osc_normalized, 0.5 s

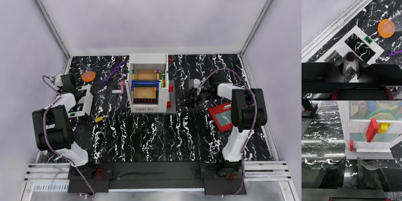R 336 -141 88, 4 97 -26, 100 -3 3, 34. L 370 443 77, 53 49 -69, 73 -68 9, 26. Camera -183 11 959, 52 1 -86, 0 -100 -1

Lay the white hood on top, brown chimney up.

[0.000, 0.000, 0.000, 0.000, 0.000, 0.000, 0.19, 0.393, -0.287, 0.421, 0.124, -0.295, -0.305, 1.00]
